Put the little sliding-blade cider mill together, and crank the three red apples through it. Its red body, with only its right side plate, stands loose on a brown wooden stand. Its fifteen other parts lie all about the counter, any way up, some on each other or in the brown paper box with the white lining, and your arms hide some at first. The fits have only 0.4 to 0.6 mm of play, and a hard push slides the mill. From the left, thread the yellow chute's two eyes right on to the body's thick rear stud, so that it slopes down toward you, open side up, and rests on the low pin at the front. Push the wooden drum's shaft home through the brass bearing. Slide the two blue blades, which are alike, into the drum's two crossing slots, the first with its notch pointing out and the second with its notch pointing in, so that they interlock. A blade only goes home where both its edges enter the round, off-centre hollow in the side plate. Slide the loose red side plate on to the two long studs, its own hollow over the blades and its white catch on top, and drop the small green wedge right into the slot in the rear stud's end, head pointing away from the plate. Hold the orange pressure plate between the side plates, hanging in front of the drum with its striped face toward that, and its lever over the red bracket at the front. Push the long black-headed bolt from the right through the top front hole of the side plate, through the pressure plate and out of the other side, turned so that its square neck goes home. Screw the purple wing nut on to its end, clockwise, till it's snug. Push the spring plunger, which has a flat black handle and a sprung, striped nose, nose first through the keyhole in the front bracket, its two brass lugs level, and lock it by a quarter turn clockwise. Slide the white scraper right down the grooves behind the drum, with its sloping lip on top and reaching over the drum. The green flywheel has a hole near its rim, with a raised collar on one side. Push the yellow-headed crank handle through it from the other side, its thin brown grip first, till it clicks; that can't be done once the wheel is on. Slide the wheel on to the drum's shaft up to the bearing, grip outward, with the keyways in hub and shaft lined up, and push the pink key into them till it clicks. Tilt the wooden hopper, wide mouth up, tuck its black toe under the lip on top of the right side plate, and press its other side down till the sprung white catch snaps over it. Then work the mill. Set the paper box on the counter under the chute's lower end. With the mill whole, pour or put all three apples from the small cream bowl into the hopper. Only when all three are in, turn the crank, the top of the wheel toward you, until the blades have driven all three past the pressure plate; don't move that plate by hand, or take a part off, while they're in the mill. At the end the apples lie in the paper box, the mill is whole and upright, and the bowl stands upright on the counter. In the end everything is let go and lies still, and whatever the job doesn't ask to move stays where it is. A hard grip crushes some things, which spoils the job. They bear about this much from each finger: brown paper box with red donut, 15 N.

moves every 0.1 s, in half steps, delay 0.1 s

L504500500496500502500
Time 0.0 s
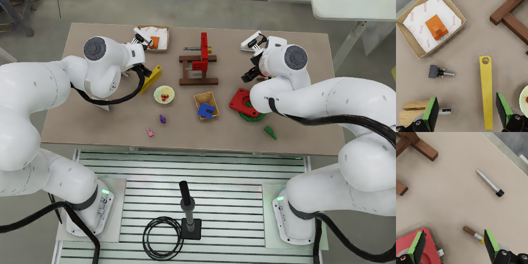C567 R553743418485586548579481558088e593632294 L441746424519588544581511443088e390633306

L506500502490500504500
L514500505480500511500
L520500509475500515500
L525498511469500517493
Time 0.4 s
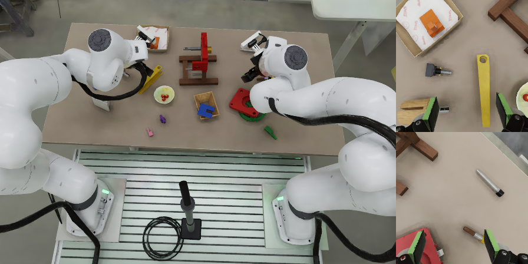C567 R553743418485586548579481558088e593632294 L443747424513593533580509441088e392633310

L523498513469500517493
L521500511469500517482
L525500511469500517488
L526500509467500518478
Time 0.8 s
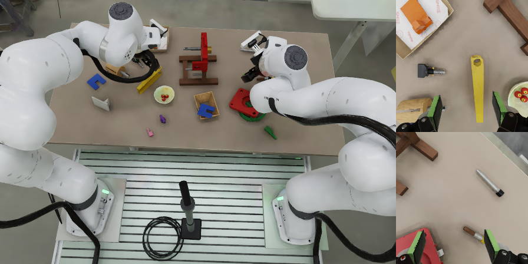C567 R553743418485586548579481558088e593632294 L448747425502599510579505439069e398635320

L523496511471500515488
L514496507482500511489
L510498506486502509487
L508498502484502509488
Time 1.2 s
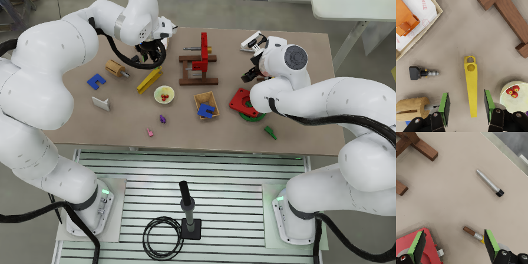C567 R553743418485586548579481558088e593632294 L451747426494600496579502439056e403638331

L514498507480500511490
L512498507486500509500
L512498505486500509494
L510496504484500509494
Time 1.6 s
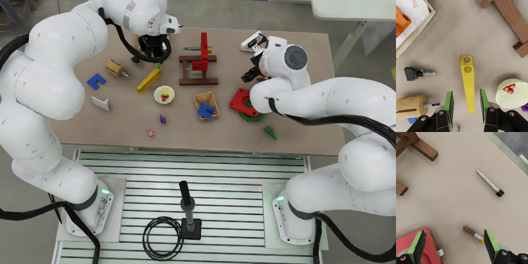C567 R553743418485586548579481558088e593632294 L453747427487598483579500438044e407642339

L508498506488500507495
L506500506
L498498498
L498496498
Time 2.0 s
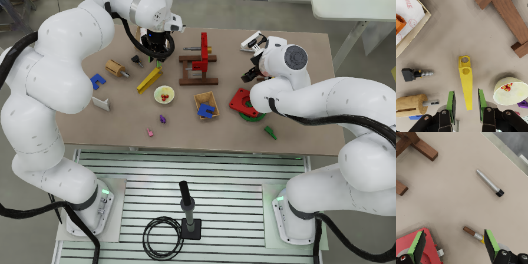C567 R553743418485586548579481558088e593632294 L455747428484596478579499438039e409644343

hold
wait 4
L498508498
L498518494
L496530492502500500500
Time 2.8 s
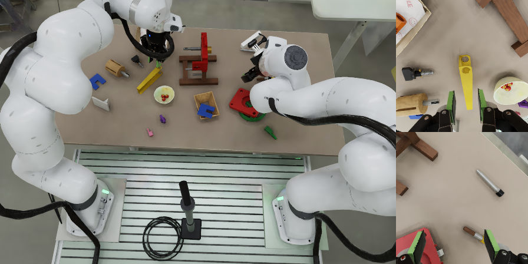C567 R553743418485586548579481558088e593632294 L454748427484596478579499438039e409644343

L496532492
L494528492
L496518494
L498514498
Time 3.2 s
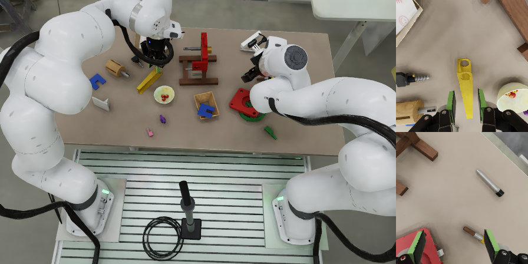C567 R553743418485586548579481558088e593632294 L453754425484596479579500438039e409644343

L498514498502500500500
L498516498
L498516496
L498508498
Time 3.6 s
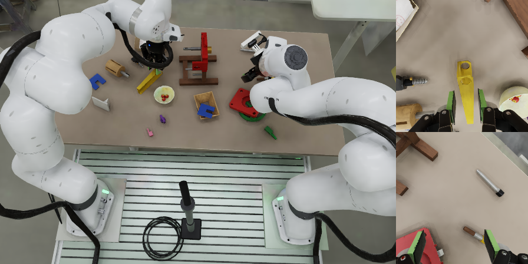C567 R553743418485586548579481558088e593632294 L453757425484597480579500438039e409644343

L498508498
L498510498
L498508500
hold
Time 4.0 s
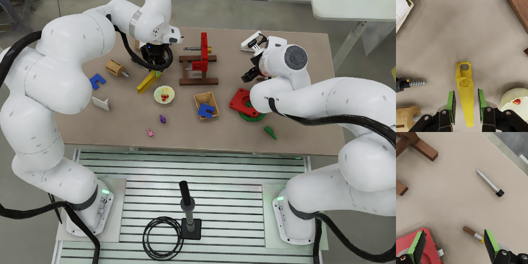C567 R553743418485586548579481558088e593632294 L453759424484597480579500438039e409644343

hold
hold
hold
L500500500500502502462
L500500500500502502462
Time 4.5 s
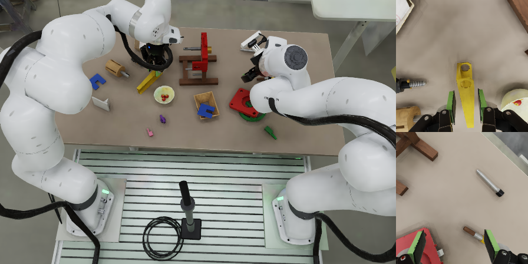C567 R553743418485586548579481558088e593632294 L453759425484597480578500438038e409644343

L502500500500500500464
L498500500500498500474
L500500500500500500479
L502500498500500500479
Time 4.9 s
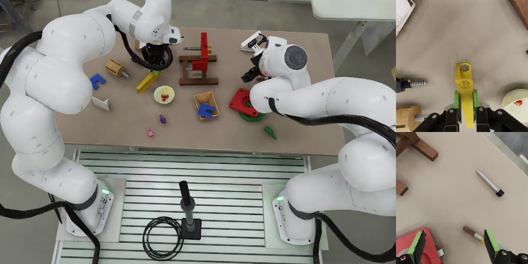C567 R553743418485586548579481558088e593632294 L452759425484597480579501438022e409644343

L502500498500500500479
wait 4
L500494500
L500490500
L500468500
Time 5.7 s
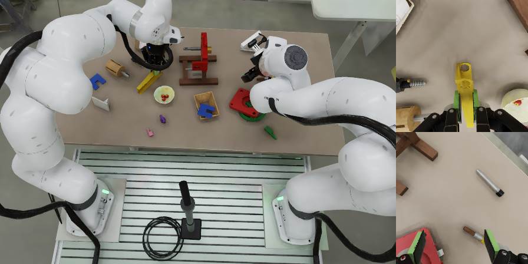C567 R553743418485586548579481558088e593632294 L453758425483597480578501438022e409644343

L500450500
L500444500
L500454500
L502480500
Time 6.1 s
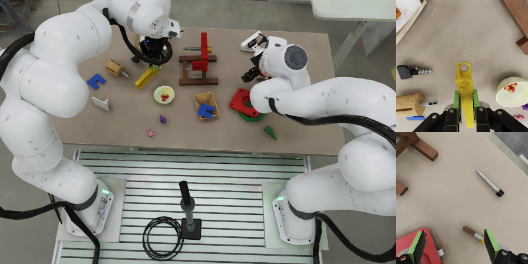C567 R553743418485586548579481558088e593632294 L452749425483597480579501438022e408642340

L502494500
hold
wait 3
R488492501500496500500 L502496502498500494490
R474486499502492500500 L504494504498498490490
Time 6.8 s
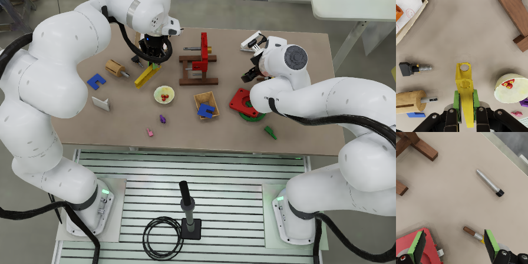C567 R552742418485586549578481559088e593632294 L453747424485597480578499438022e407642340

R452472500504484502500 L504490506497496482490
R444464499504480502500 L508486504497496478490
R446464501502480502500 L506486502497496478490
R448468500502482500500 L506488502497496478490
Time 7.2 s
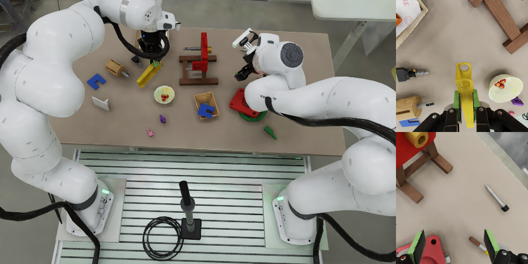C567 R543737418479585549571479567088e594632293 L454745426497597477579488440022e405641339

R444466501504480502500 L510490502497496476490
R438466499504478502500 L508488504497496476490
R440464501504478502500 L506488504497496476490
R442464503504480500500 L508490504497496476490
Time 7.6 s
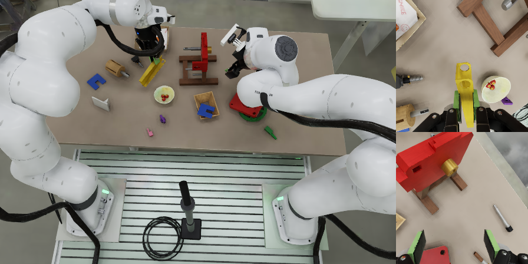C567 R529729418470583548559477577088e596632294 L456742427517595475578472444022e402640338

R440466501504480502500 L508494502495496476490
R440466501502478502500 L508492504495496476490
R440466503504478502500 L510492504497496476490
R440464503504480500500 L508494504497496476490
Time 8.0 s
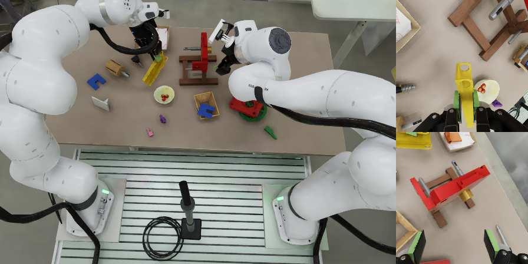C567 R518722418464581546548474584088e596632296 L458741428532591473574458447022e401640339

R444470501504482502500 L510496504495494470490
R450470502502482502500 L512494505494494466490
R472482503500490502500 L510496508494494464490
R492494502 L512498507494494464490
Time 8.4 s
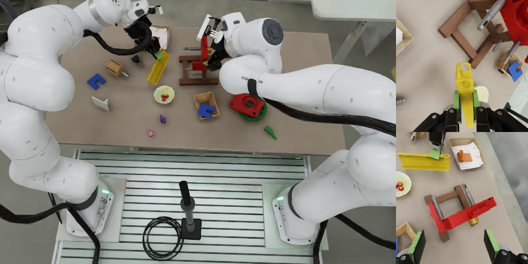C567 R507716418457580543537472589088e595632298 L460740429552581472565441451022e399641340

R504504500 L514500505494494464490
L512502505494494464490
L514502507494494464490
L512504507494492464490
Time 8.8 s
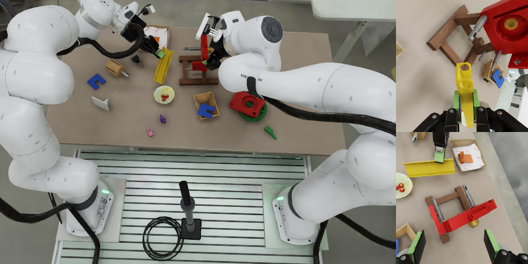C567 R507716418457580542537473589088e595632299 L464740431575560472547422458022e396643345

L512508507494492464490
L514508505494494464490
L514510507494494462490
L512512509494494464490
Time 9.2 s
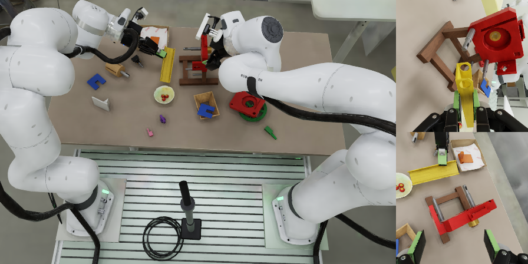C567 R507716418457580542537473589088e595632299 L466741433588540474529412463022e394647351

L512514509494494464490
L514514509494494464490
L516512507495496474490
L514510503497498484490
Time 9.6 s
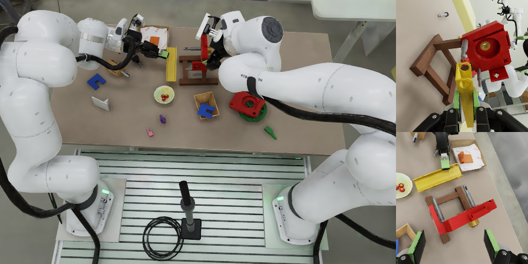C567 R507716418457580542537473589088e595632299 L468745434596516477508406468022e392654360

L516498503500498490490
L512498501500498494490
L510504498
L512500497
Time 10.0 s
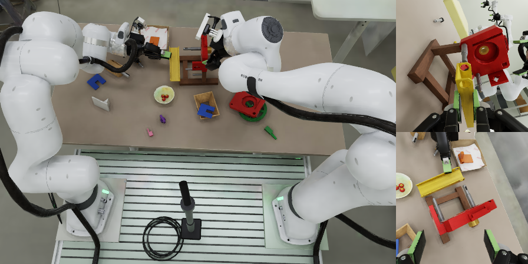C567 R507716418457580542537473589088e595632299 L471745435597509479502405468022e392657364

L516500499498500498490
L512502499
L504502500
hold
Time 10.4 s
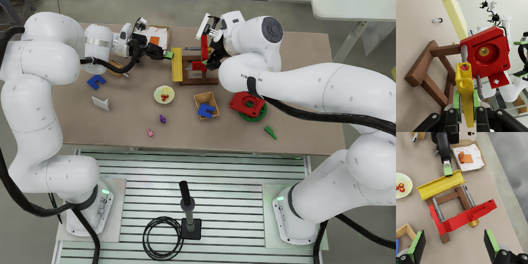C567 R507716418457580542537473589088e595632299 L473745435597508479501405469022e392657364

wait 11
L504500502
L508500502500500502490
L512500501
L514500501
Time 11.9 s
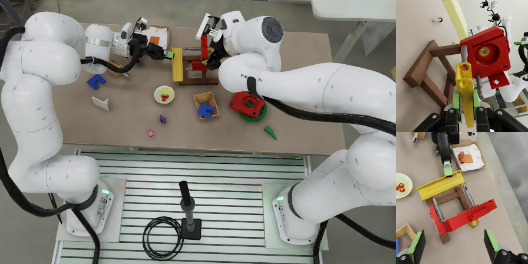C567 R507716418457580542537473589088e595632299 L474745435597509478502405469022e393657364

L516500503
L520500505
L524500505
L524502505
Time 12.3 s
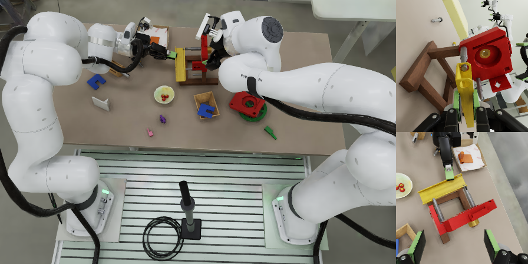C567 R507716418457580542537473589088e595632299 L478745435597509478502405469022e394657364

L522502505
L512500505
L512500505
L512500503
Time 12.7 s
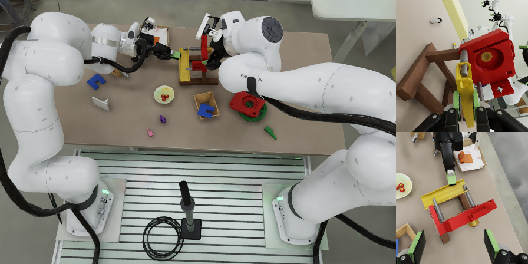C567 R507716418457580542537473589088e595632299 L481745435597509478502405469022e395658364

L518502503
L514502503
L510500506
L508500504
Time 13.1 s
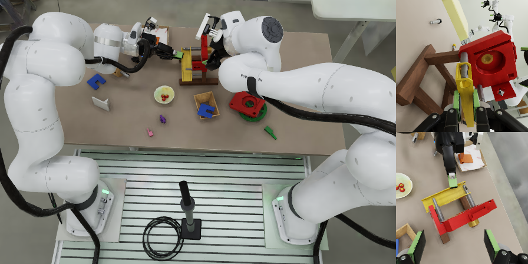C567 R507716418457580542537473589088e595632299 L483745435597509478502405469022e396658364

L508500504
L506502502
L502500502
hold
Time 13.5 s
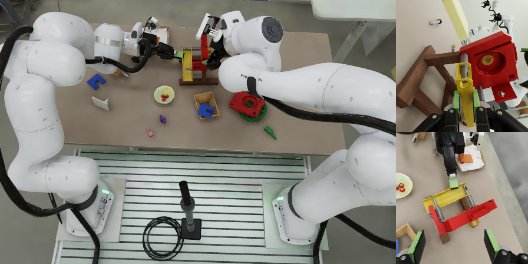C567 R507716418457580542537473589088e595632299 L484745435597509478502405469022e396658364

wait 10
L502502502500502500490
L510502502
L518502501
L524500501
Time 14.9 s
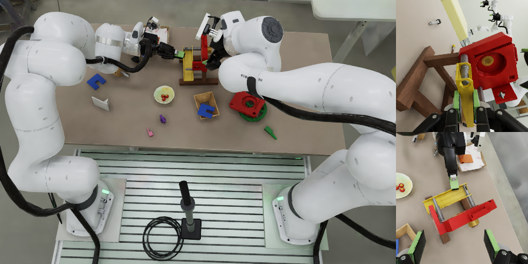C567 R507716418457580542537473589088e595632299 L485745435597509478501405469022e396659365

L524500501
L520500501
L512502499
L510502500
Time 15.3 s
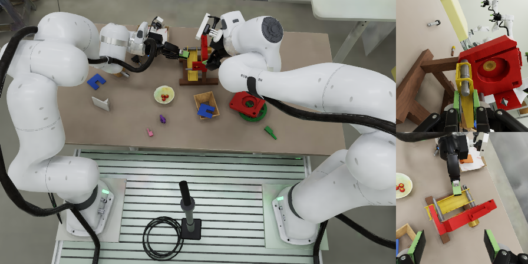C567 R507716418457580542537473589088e595632299 L489745435597509478501405469022e398659365

L512500501
L516500501
L512502499
L508502500
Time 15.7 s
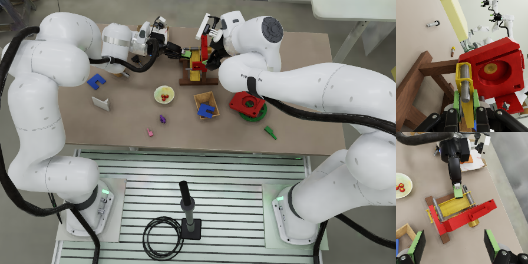C567 R507716418457580542537473589088e595632299 L492745436597509478501405469022e398660366

L506500500
L504500500
hold
hold
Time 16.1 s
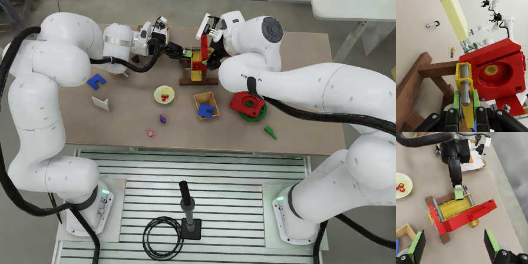C567 R507716418457580542537473589088e595632299 L493745436597509478501405469022e399660366

hold
L500500500500500500516
L500500500500500500516
L500500500500500500516
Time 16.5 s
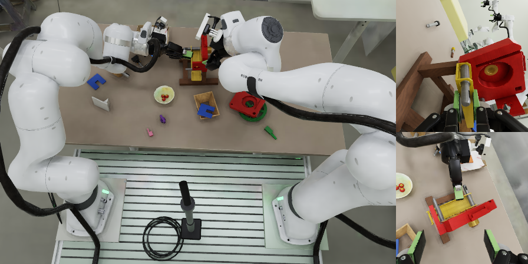C567 R507716418457580542537473589088e595632299 L493745436597509478501405469025e399660366

L500502500500500500509
hold
hold
hold
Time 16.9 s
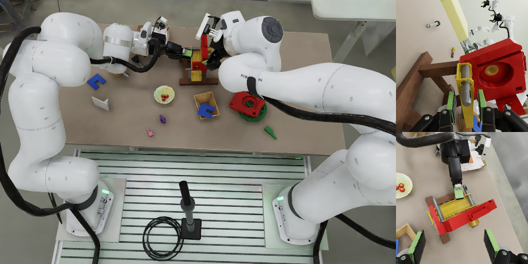C567 R507716418457580542537473589088e595632299 L493745436597509478502405469038e399660366

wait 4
L494498500
L488498503
L468494503502506502500
L454490504504510504500
L444484501510520508500
L448482496514528509500
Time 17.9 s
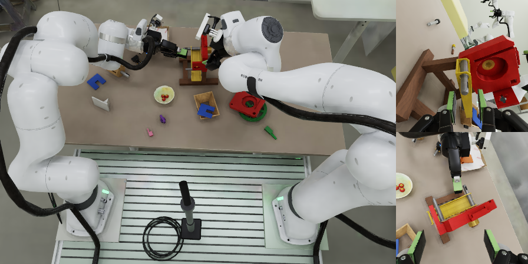C567 R507716418457580542537473589088e595632299 L484744437595512472501406465038e397660366

L450484496517534511507
L448490500517534511507
L442496501517534511516
L440498503519532511511
